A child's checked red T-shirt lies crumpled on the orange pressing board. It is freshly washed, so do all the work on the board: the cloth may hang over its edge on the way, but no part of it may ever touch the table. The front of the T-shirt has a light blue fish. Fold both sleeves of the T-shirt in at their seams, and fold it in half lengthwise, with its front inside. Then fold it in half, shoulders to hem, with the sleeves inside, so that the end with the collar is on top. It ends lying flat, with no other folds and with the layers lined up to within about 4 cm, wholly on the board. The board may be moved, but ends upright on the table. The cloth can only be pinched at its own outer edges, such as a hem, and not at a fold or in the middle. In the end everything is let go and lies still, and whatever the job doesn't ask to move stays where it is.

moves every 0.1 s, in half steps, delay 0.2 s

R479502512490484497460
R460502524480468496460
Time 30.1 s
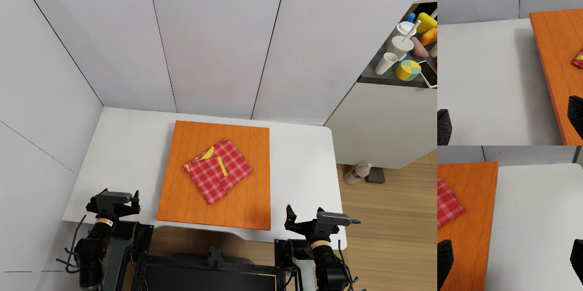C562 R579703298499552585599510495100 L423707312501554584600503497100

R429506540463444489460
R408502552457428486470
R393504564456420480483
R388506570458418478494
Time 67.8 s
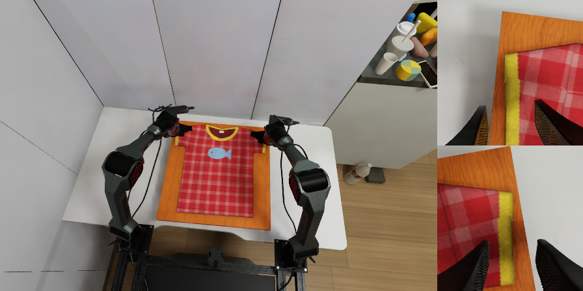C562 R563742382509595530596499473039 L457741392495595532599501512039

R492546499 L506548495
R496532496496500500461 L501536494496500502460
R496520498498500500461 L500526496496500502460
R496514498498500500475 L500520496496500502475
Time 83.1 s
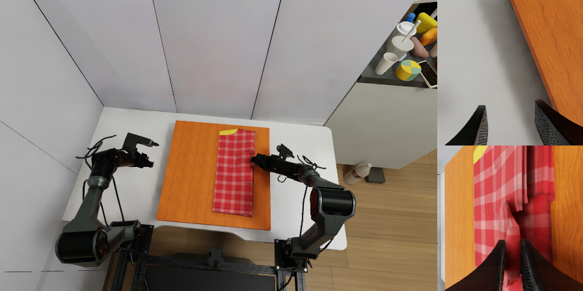C562 R545739358433558546562578492012 L431721352517588544594499467039

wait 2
R500502500500500500529
R500502500500500500529
R500502500500500500522
hold
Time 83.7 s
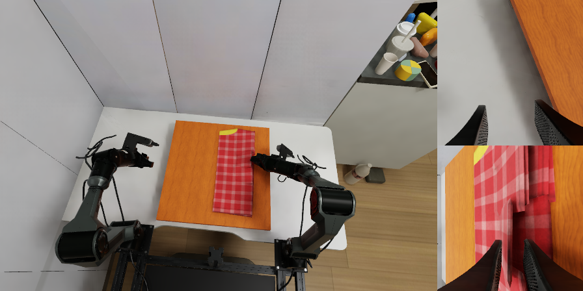C562 R545738358433558547562578492026 L431721352517588544594499467039

hold
hold
hold
R513494489
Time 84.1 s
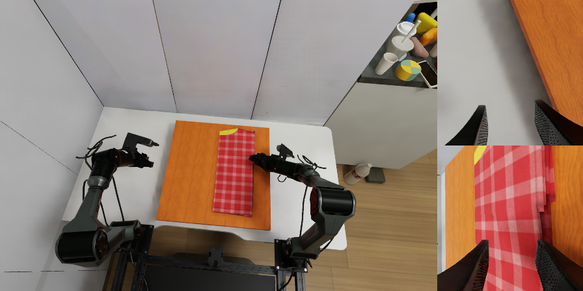C562 R545738358433558547562578492039 L431721352517588544594499467039

R526486478
R528464477508488495500
R525448482515476493500
R499448508528452481500
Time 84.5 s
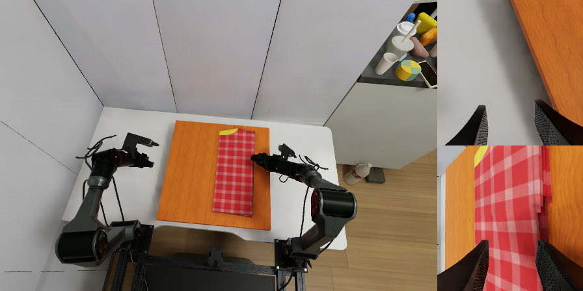C562 R547737358434558548563578493039 L431721352517588544594499467039

R479452536540436472500
R464466553545426466500
R457484556545422462500
R453498556543420458500
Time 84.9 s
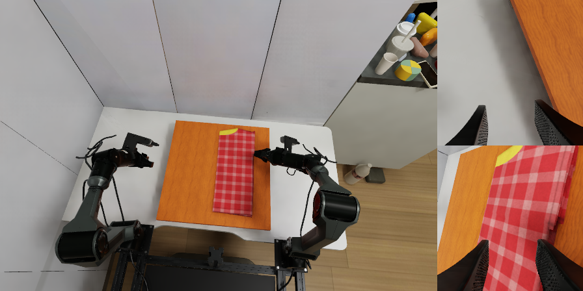C562 R548728362429558541569569523039 L431721352517588544594499467039

R453504558544420456500
R453510560544422454500
R455516560546424454500
R455520562546426454500
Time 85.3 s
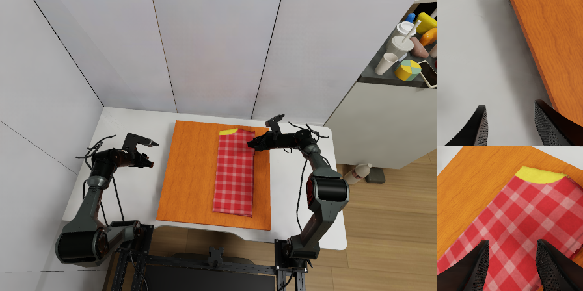C562 R540726374429565526562541567039 L431721352517588544594499467039

R457524564548428452500
R458532566548430450500
R458536568548432448500
R463542559542440450500
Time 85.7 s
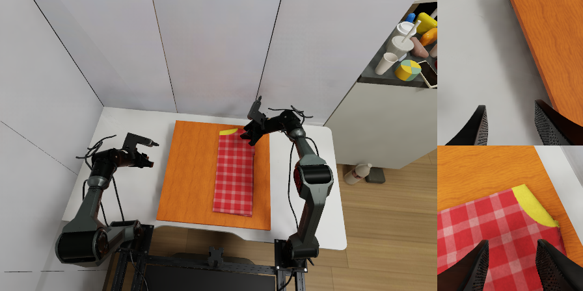C562 R532728386438576519533504594039 L431721352517588544594499467039

R470546553536446453500
R481546536527460462500
R490542525517468468500
R497530512508482481500
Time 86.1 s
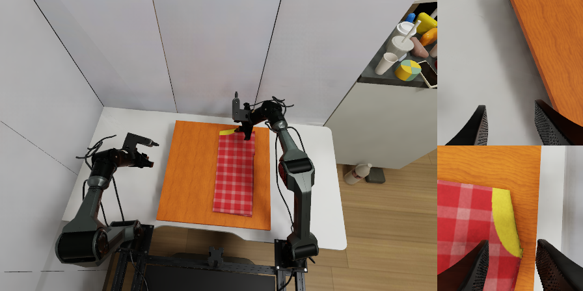C562 R526734397453586520497476597039 L431721352517588544594499467039

R502516504503492490500
R504508498
R502504498
R502504498
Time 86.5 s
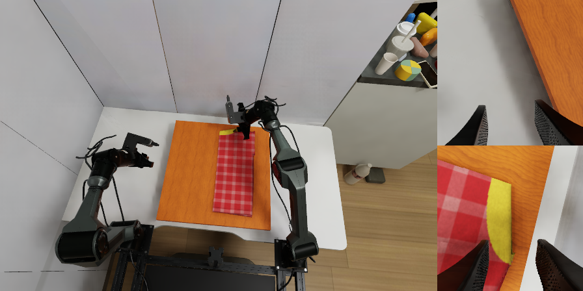C562 R524738399459589520484471594039 L431721352517588544594499467039

R502504498
R502504498
hold
hold
hold
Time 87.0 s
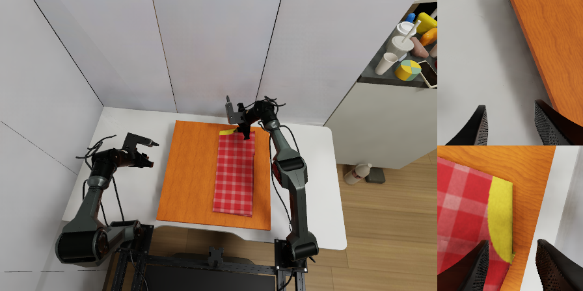C562 R525739399460589520483472594039 L431721352517588544594499467039

hold
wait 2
R497500512
R496502520504500500500
R497524516498500500500
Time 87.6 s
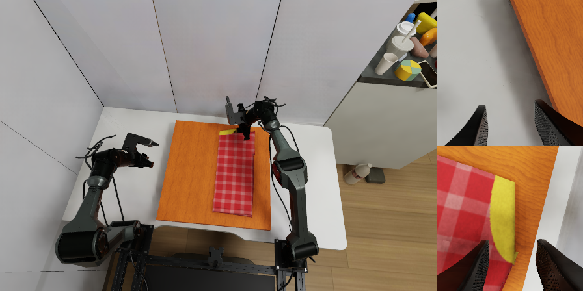C562 R525739399460590520483472594039 L431721352517588544594499467039

R499552506490500499500
R500554498490500499500
R502544496492500499500
R502524496496500498460
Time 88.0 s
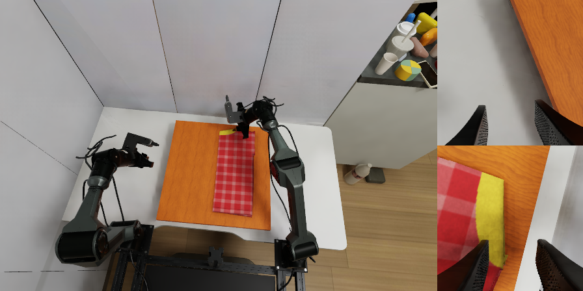C562 R524742402460589520483471594039 L431721352517588544594499467039

R502514500498500500460
R500512500498500500475
R500510502498500500489
R500510502498500500489
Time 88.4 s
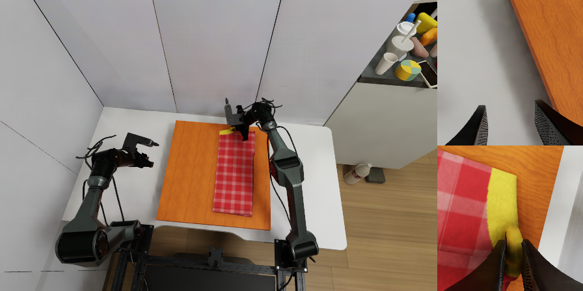C562 R524745401461590518483474595012 L431721352517588544594499467039

R500508502498500500489
R502508500
R502506498
R502506496
